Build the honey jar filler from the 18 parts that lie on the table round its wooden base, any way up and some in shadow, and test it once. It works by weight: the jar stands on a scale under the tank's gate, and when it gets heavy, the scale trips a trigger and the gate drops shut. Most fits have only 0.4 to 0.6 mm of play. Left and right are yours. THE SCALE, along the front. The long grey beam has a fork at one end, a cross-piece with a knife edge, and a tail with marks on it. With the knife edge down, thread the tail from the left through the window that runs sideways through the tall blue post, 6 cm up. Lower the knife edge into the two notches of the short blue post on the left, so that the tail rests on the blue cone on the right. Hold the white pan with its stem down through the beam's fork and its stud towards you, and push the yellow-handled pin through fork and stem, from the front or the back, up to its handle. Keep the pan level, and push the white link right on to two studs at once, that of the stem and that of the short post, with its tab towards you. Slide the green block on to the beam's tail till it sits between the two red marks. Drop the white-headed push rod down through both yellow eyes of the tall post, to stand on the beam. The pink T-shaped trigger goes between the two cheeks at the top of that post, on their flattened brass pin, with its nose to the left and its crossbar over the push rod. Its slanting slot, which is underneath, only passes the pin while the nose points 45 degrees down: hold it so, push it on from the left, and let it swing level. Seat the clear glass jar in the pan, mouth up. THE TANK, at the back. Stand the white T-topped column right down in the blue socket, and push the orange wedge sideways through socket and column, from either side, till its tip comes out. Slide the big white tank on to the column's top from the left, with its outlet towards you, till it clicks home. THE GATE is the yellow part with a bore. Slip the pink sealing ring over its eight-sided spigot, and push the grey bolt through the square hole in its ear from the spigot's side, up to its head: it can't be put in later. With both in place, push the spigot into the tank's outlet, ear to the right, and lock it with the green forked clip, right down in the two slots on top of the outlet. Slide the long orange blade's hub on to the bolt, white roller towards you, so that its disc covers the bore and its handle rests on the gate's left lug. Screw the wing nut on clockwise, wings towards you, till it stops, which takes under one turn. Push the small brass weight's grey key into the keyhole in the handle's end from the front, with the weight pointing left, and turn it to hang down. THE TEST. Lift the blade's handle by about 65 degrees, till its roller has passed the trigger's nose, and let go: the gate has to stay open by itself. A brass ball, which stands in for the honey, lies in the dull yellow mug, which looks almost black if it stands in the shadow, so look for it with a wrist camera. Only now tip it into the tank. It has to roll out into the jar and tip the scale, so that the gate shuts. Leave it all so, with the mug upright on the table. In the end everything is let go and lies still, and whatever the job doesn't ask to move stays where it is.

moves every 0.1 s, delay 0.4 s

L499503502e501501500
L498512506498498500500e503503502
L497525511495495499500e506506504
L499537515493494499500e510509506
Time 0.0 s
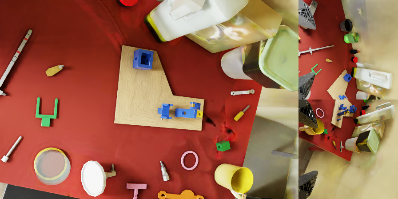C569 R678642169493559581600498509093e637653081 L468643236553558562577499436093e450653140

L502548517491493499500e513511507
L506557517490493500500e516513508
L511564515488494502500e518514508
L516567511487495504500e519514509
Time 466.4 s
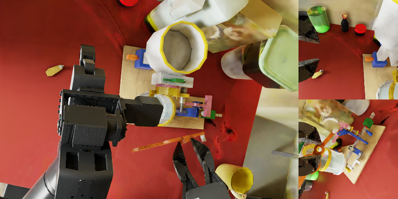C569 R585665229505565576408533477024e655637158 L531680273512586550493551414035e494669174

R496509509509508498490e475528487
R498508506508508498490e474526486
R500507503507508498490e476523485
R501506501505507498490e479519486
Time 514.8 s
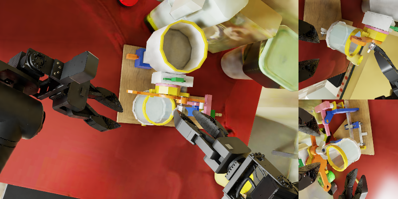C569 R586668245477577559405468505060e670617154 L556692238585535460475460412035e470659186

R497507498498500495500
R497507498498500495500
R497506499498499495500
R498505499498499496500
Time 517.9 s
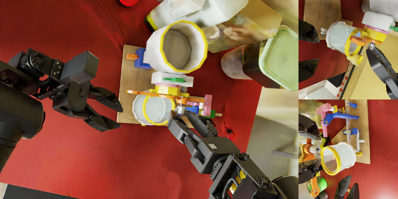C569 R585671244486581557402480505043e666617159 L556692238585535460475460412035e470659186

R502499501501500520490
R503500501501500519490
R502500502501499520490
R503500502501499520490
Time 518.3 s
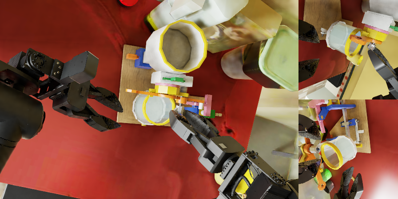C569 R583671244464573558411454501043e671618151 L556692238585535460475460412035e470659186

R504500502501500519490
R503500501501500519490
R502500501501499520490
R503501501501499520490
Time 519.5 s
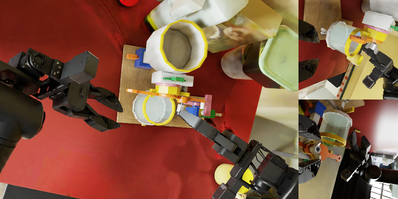C569 R583668245419514557478403493043e672626137 L556692238585535460475460412035e470659186

R498502500
R499502499
hold
hold
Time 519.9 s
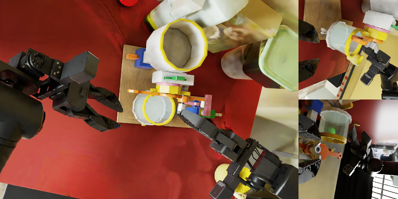C569 R584669245419511557482402493043e671629138 L556692238585535460475460412035e470659186

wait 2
R500501500499500500514
R500501500499500500509
R500501500500500499508
hold
R499498500
hold
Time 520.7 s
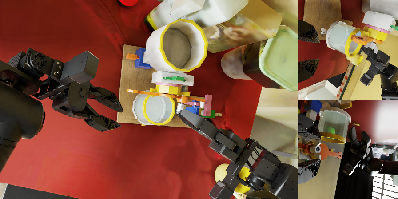C569 R584669245419511557482402494049e671629138 L556692238585535460475460412035e470659186

hold
R500499500500500493509
R501499501499501485509
R502496502500501482508
R501494502500501483500
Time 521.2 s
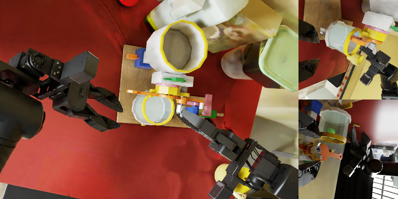C569 R583670245419513557480402494052e672627138 L556692238585535460475460412035e470659186

R502493503501501483500
R502492503501501483500
R502492504501502482500
R501492504501502483500
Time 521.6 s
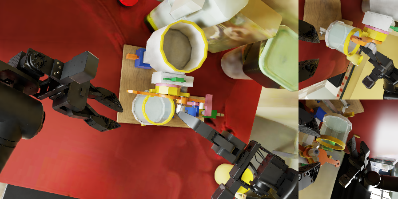C569 R583672244425535557456410497060e673624138 L556692238585535460475460412035e470659186

R500492504501501483500
R500492504501501483500
R498492503501500483500
R498494502500500483500
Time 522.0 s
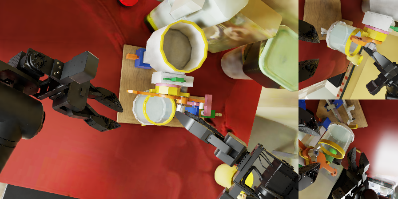C569 R584672244437551558437422500060e674621139 L556692238585535460475460412035e470659186

R497496502500500483500
R497497501500501483500
R497497501500501483500
R497497500499500483500
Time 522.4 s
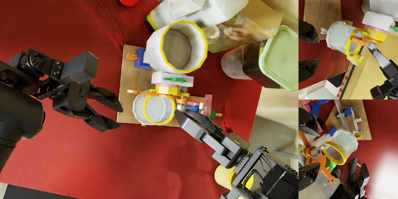C569 R586671245455568558417444502060e673619146 L556692238585535460475460412035e470659186

R497497501499500482500
R497497501499501482500
R497498501500501483500
R498499502499501483500
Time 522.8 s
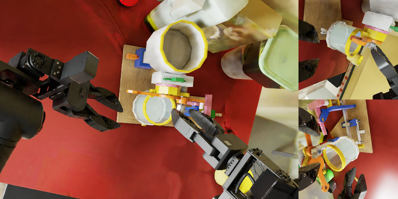C569 R586671245473577558407464504060e669617154 L556692238585535460475460412035e470659186

R499499502499501483500
R498498502499500483500
R499499501499500482469
R499499502499501482469
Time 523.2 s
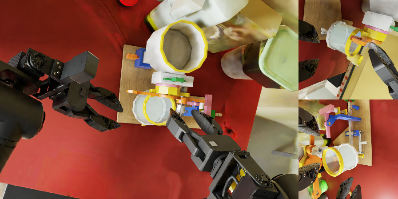C569 R586670245497582557401492507060e661615166 L556692238585535460475460412035e470659186

R498500501500501490475
R498500501500500497490e495492506
Re501493502
hold
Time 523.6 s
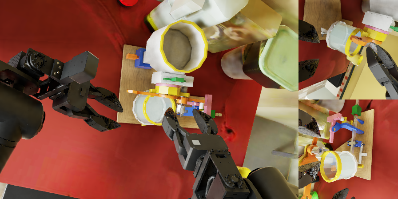C569 R586670245517581555402516508036e654613175 L556692238585535460475460412035e470659186

hold
hold
R500501500500500499500
R500501500501500497500
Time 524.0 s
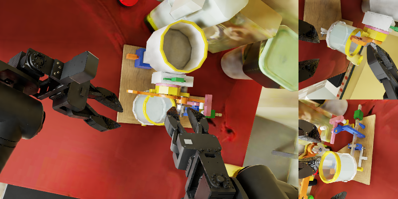C569 R586670246519581555402517508030e651612177 L556692238585535460475460412035e470659186

R500500501501500498470
R500500500500500499470e499493502
R501500500500500500478e500493502
R501500500500500499482
R500500500500500500482
R500500500500500500482
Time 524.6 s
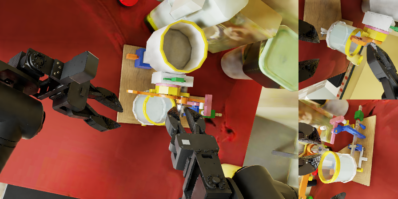C569 R586670246521581556402519508018e650611178 L556692238585535460475460412035e470659186

R499500500501499508490
R499500501501499517490
R502500501501499521490
R502500501501499521490
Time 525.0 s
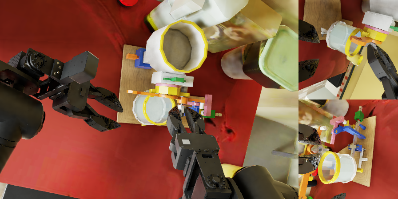C569 R586670246521580556402520508018e652610176 L556692238585535460475460412035e470659186

R502500501501499520490
R501500501501499520490
R502500501501500520490
R503500500501500520490
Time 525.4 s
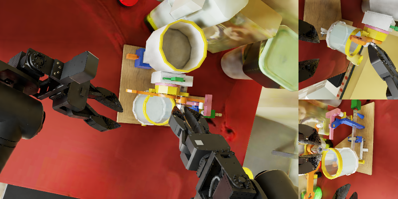C569 R585670246497582558400493505018e660612168 L556692238585535460475460412035e470659186

R503500500501499520490
R503500501501499520490
R503500501501500520490
R503500501501500520490
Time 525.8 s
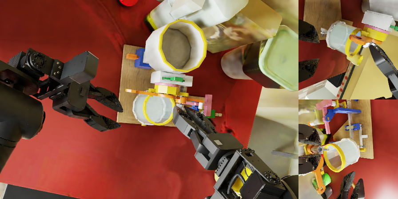C569 R584670246473576558406465502018e669614156 L556692238585535460475460412035e470659186

R503500501501499520490
R503500501500499519490
R503500502500499519490
R503500502501499520490
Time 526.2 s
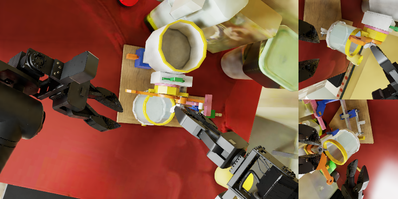C569 R584670246450564559421439499018e673616146 L556692238585535460475460412035e470659186

R504500502501500520490
R504500502501500520490
R503500502501499520490
R502501502501499519490
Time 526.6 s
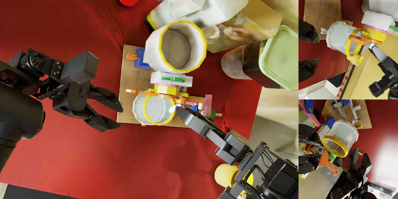C569 R583669246433546558441419496018e674619141 L556692238585535460475460412035e470659186

R501501502500499519490
R501501502500499520490
R501502502501499520490
R501504501500499520490
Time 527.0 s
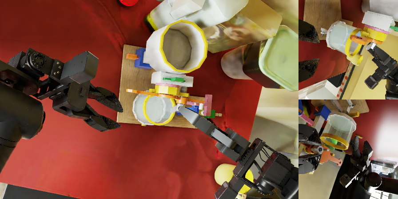C569 R584668246421523557467406493018e673623140 L556692238585535460475460412035e470659186

R500504501500500512490
R500504501500500505490
hold
hold
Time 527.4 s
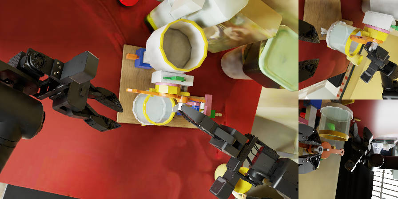C569 R584668246417499555496400491018e670629142 L556692238585535460475460412035e470659186

hold
hold
R500501501499500500514
R501501501499501500509
